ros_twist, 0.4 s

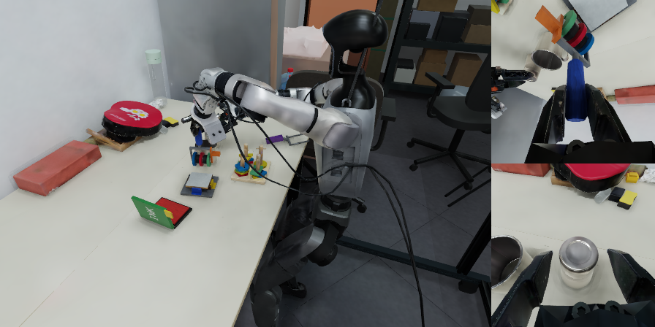R 453 -133 85, 84 23 -50, 27 -96 0, 63. L 394 84 181, 39 -32 -86, 51 85 -8, 20. Camera -16 792 627, 28 -77 -57, -94 -35 0

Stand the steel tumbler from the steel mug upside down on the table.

right_twist: {linear: {x: -0.035, y: -0.007, z: 0.061}, angular: {x: -0.01, y: 0.00, z: 0.00}}
right_gripper: {position: 0.064}
left_twist: {linear: {x: 0.000, y: 0.000, z: 0.000}, angular: {x: 0.00, y: 0.00, z: 0.00}}
left_gripper: {position: 0.008}
